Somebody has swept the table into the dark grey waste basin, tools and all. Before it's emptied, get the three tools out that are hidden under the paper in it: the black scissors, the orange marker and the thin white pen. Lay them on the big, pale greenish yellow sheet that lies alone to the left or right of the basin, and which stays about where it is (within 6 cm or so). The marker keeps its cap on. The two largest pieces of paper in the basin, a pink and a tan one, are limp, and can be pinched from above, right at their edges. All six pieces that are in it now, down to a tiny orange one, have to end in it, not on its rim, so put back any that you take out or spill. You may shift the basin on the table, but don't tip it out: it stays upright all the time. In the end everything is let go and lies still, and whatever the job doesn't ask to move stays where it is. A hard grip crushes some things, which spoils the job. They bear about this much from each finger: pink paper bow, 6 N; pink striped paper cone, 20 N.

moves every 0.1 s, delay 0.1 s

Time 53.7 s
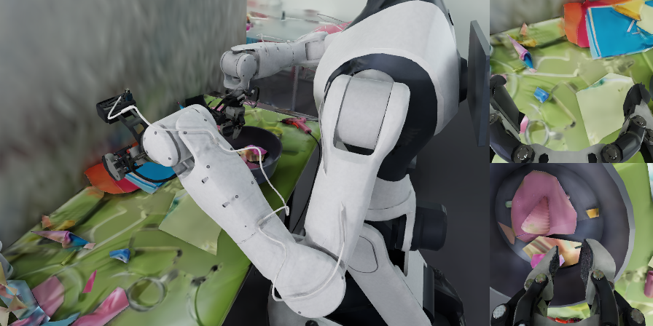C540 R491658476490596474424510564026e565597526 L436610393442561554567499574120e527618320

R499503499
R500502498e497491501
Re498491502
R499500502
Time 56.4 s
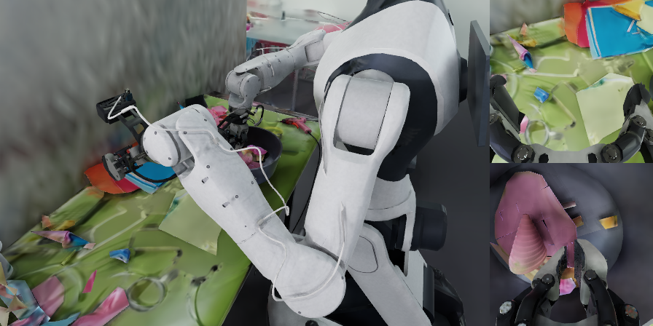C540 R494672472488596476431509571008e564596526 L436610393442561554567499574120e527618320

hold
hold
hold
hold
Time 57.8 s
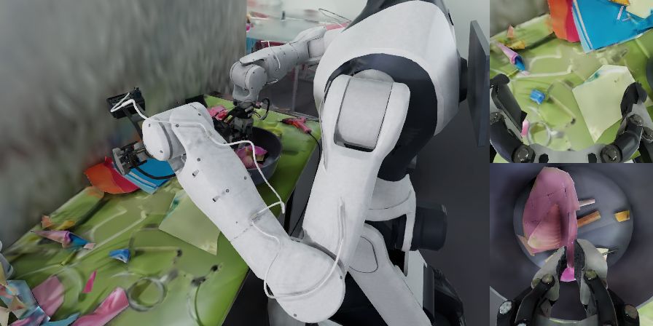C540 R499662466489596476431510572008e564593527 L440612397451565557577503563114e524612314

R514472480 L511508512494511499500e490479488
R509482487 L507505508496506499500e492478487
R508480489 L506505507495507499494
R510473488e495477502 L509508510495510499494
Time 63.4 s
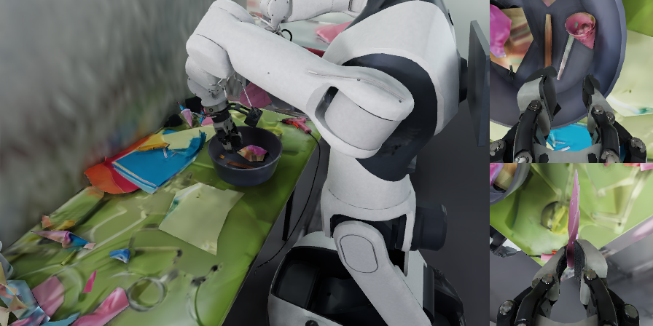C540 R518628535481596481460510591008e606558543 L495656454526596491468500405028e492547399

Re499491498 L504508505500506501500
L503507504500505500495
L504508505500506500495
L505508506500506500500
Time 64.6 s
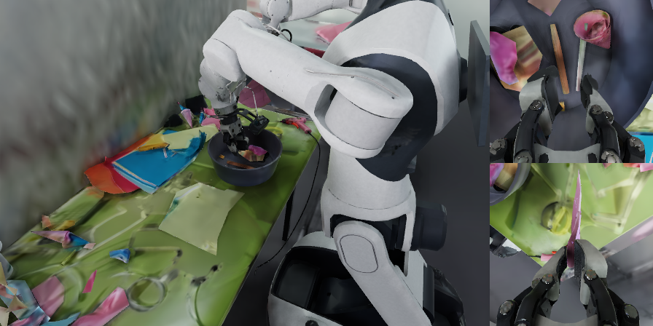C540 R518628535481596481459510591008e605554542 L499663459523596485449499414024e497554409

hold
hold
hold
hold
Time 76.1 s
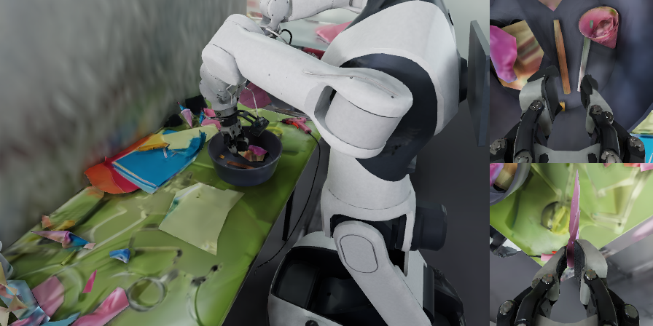C540 R518628535481596481459510591008e605554542 L499668461521597488456499410024e496558409

L505524503501495501500
L503531504501496501500
L504523501
L504514500
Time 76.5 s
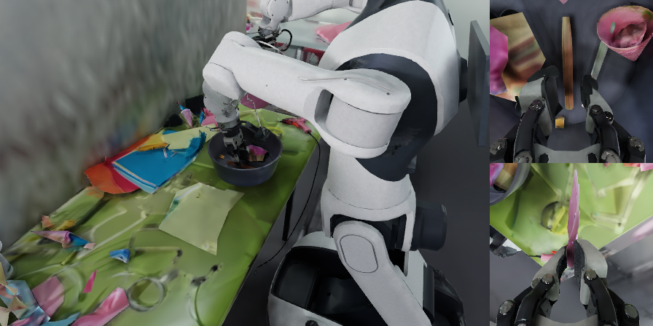C540 R518628535481596481459510591008e605554542 L500677462520597491461499408024e496565409

L501511501
L502509500500500500476
L501504500500500500476
L501501500500501500487
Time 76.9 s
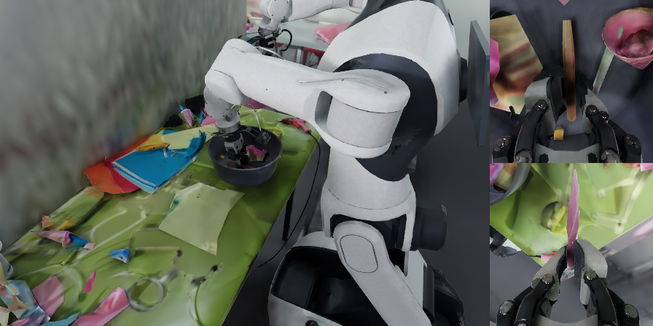C540 R518628535481596481459510591008e605554542 L500681462521597491462499408012e497568410

L501501500500501500489
L501501500500501500489
L501501500500500500489
L501484500
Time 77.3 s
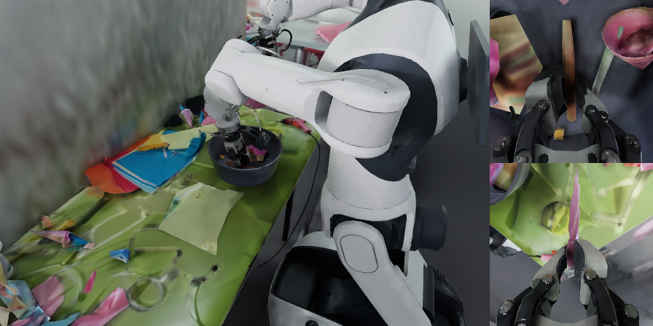C540 R518628535481596481459510591008e605554542 L500681462521597491462499408011e496567409

L501467500
L498456502
L498455502
L499456501
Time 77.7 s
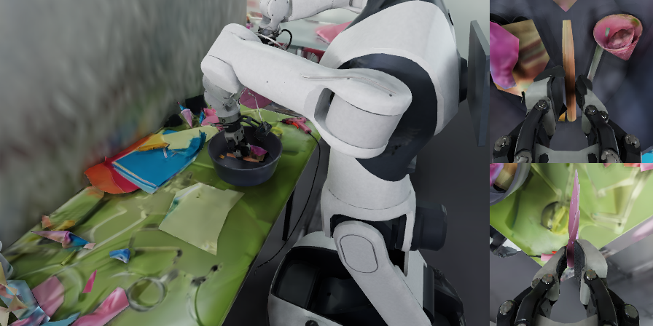C540 R518628535481596481459510591008e605554542 L501667462521597490461499408011e496557407

L499456501
L498473501
L499489501
L500498499
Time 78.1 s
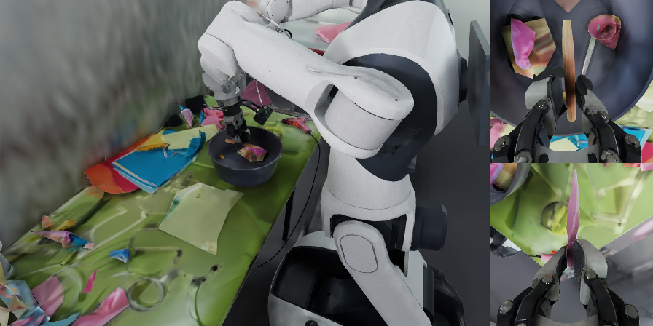C540 R518628535481596481459510591008e605554542 L500656462520597490461499408011e496549405

hold
L499498501
L499498501
hold
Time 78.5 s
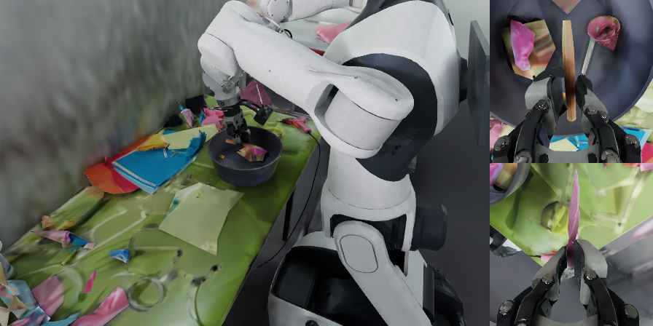C540 R518628535481596481459510591008e605554542 L500656462521597490461499408011e496549405

hold
hold
hold
hold
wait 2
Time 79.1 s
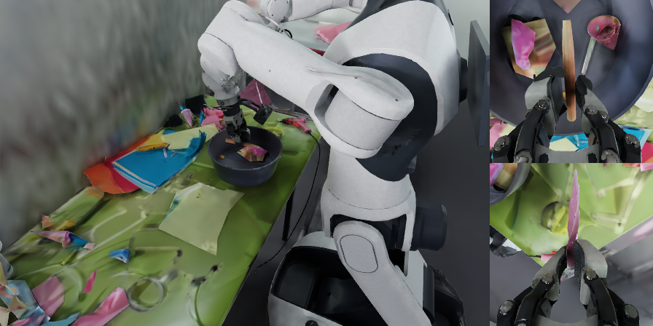C540 R518628535481596481459510591008e605554542 L500656462521597491462499408011e496549405

hold
hold
hold
hold
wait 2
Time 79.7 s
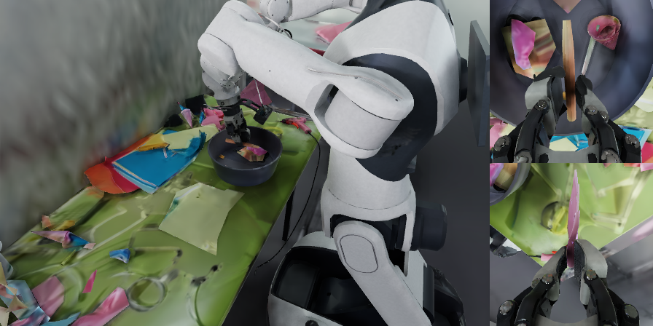C540 R518628535481596481459510591008e605554542 L500656462521597491462499408011e496549405

hold
hold
hold
hold
hold
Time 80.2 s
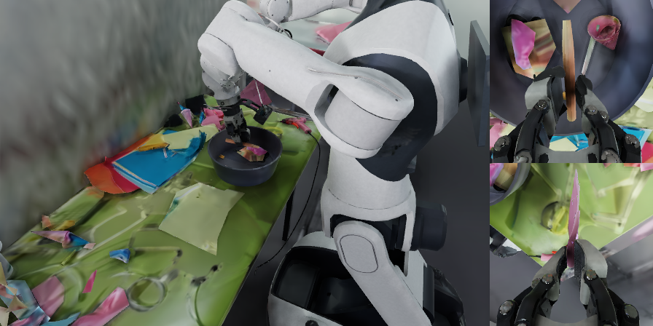C540 R518628535481596481459510591008e605554542 L500656462521597491462499408011e496549405

hold
hold
hold
hold
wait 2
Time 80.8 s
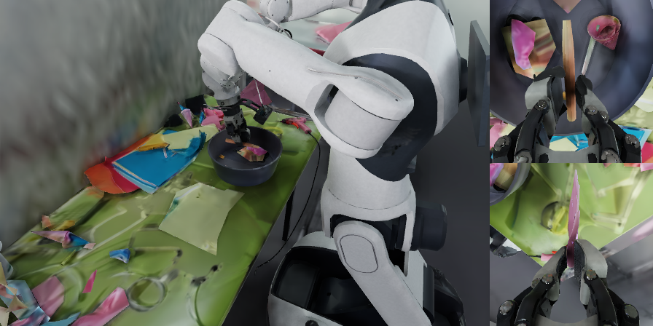C540 R518628535481596481459510591008e605554542 L500656462521597491462499408011e496549405

hold
hold
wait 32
L493500487
L486501473500498500490
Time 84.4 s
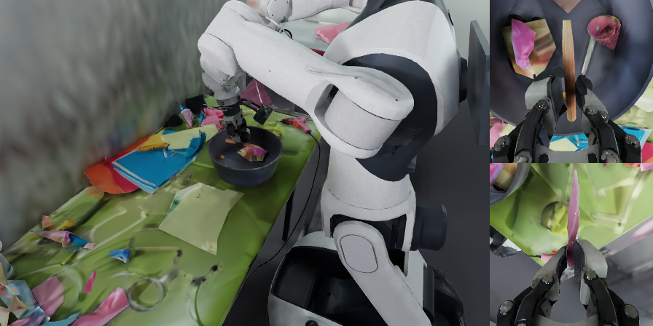C540 R518628535481596481459510591008e605554542 L500656461521597491462499408011e495548404

L481502466
L490501479e497489490
L490501479500499501490e499489491
L485501472499498501490
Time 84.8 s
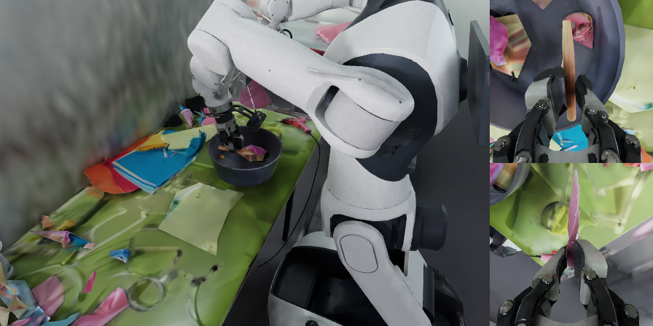C540 R518628535481596481459510591008e605554542 L495656452521597492464500407011e492545397

L481502465499497500490
L489501479
L490501479
L486501473500499500490
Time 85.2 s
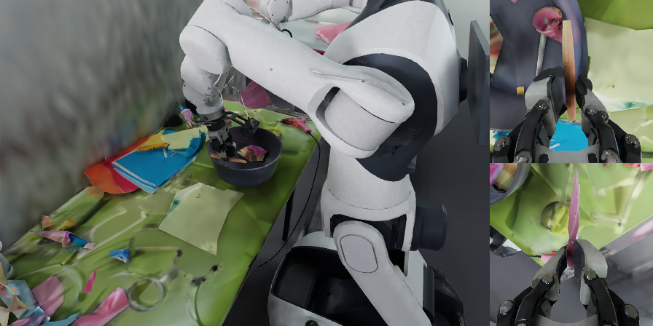C540 R518628535481596481459510591008e605554542 L489656442521597492467499406011e489542391

L481502466499497500490
L489501479
L490501479500499500490
L487501473500499500490
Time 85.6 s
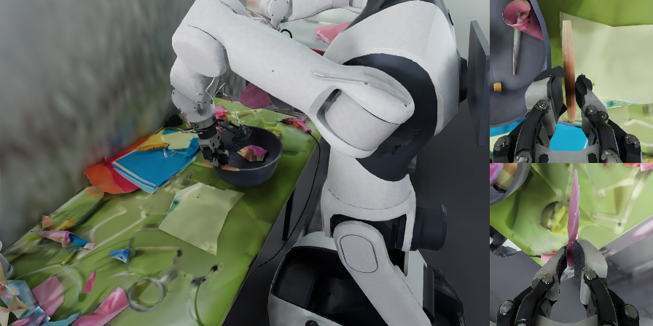C540 R518628535481596481459510591008e605554542 L483656431521597492469499405011e487540383

L482502466500497500490
L489501479
L489501478499498500490
L487501473
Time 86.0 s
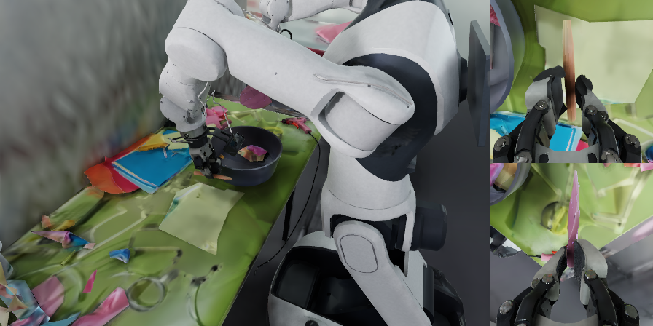C540 R518628535481596481459510591008e605554542 L478657422522597493472499404011e486539376

L482502466500498501490
L490501479
L490503479500498500490
L486505474500498500490
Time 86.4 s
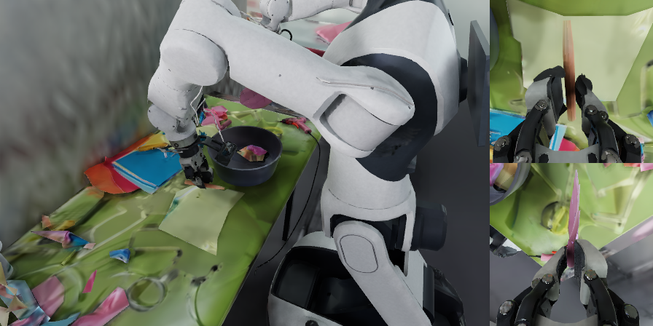C540 R518628535481596481459510591008e605554542 L473657412521598494474499403011e485538370

L482507466499497500490
L489504480
L492514485e495511491
L492525483500499500490e493519492
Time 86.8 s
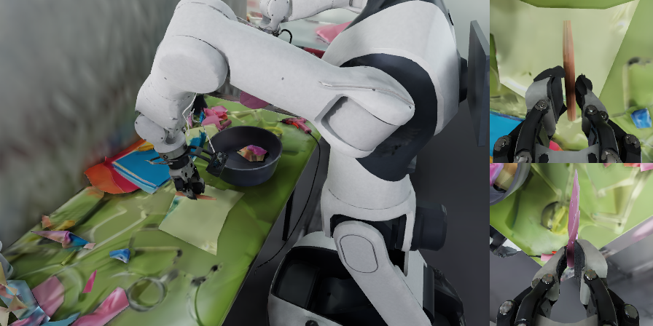C540 R518628535481596481459510591008e605554542 L467659403521598494477499403011e484540365

L492529480
L496528488
L499526495
L502523499
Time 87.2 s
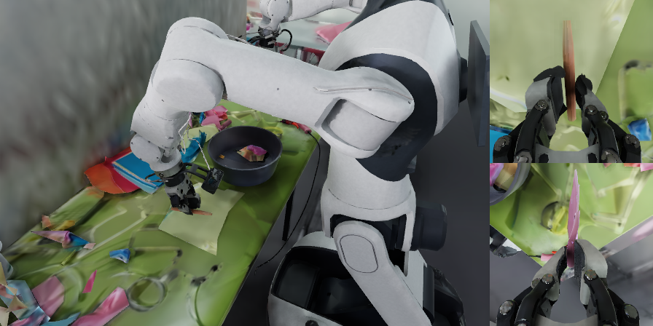C540 R518628535481596481459510591008e605554542 L464670397521598494478499402011e482547364

L502519500
L501515501
L501512501
L501509501
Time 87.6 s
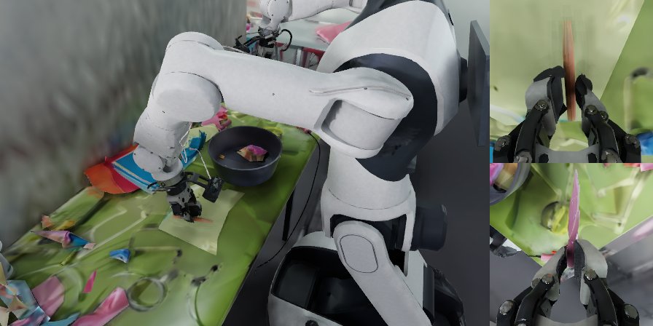C540 R518628535481596481459510591008e605554542 L464676397521598494478499402011e481552366

L502508501
L501507501
L501507501
L501507501
